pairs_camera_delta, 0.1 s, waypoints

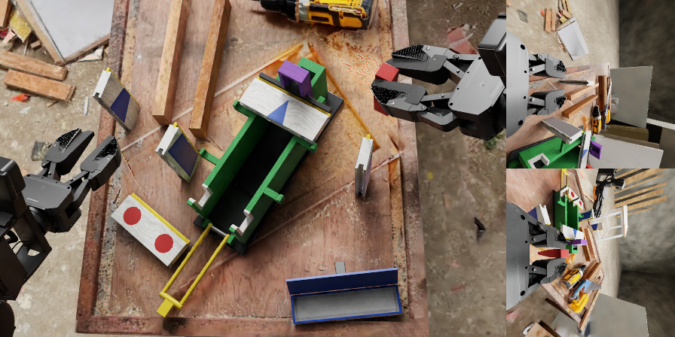R 177 -122 748, -67 -30 68, 55 -82 18, 22. L -241 -44 878, 36 -69 63, 93 23 -28, 28. Camera 849, -17 -33 -93

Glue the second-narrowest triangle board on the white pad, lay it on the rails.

R: position x=+0 y=+0 z=+0 rotation rx=-0.1 ry=+0.0 rz=+0.0 grip=-16 | L: position x=+3 y=-9 z=+11 rotation rx=+0.0 ry=+0.0 rz=+0.0 grip=-1
